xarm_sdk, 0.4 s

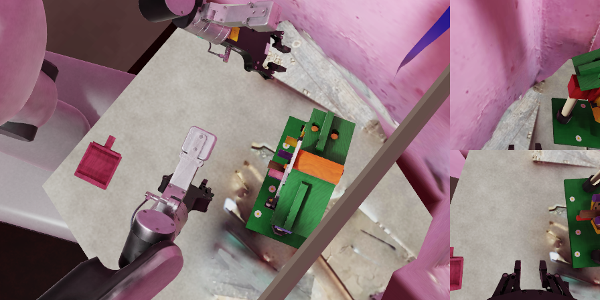R 361 -69 157, 7 50 -86, 99 -15 0, 26. L 440 196 132, 78 6 -62, 6 -100 -2, 30. Camera 459 -202 1343, -5 17 -98, 96 29 0
right.set_servo_cartesian([361.4, -69.0, 157.2, -180.0, -30.6, 81.6])
right.set_gripper_position(324)
left.set_servo_cartesian([440.4, 196.3, 131.9, -178.3, -51.6, 1.9])
left.set_gripper_position(368)

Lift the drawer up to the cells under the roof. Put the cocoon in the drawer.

right.set_servo_cartesian([315.6, -50.5, 131.4, -179.8, -22.1, 81.9])
right.set_gripper_position(338)
left.set_servo_cartesian([418.6, 227.8, 104.8, -178.2, -50.4, 1.8])
left.set_gripper_position(349)
